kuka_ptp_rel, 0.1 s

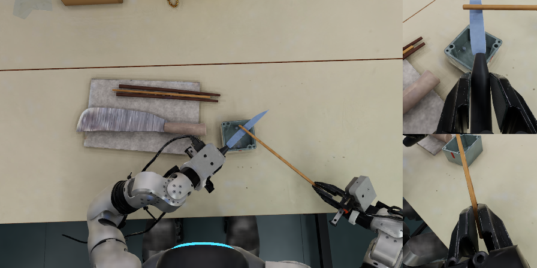R joints 26 -46 -37 -2 29 1 82, 162 -264 78, 53 69 -49, 79 -61 0, 6. L joints -41 27 -33 -38 -90 72 54, 236 -38 90, 52 -60 -61, -76 -65 -2, 20. Camera 148 4 850, 18 0 -98, -1 -100 0

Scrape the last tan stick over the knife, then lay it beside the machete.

R: PTP_REL {A1 1.15, A2 -1.11, A3 0.07, A4 1.86, A5 1.64, A6 -1.84, A7 0.54}
R: GRIP(2.7)
L: GRIP(0.0)
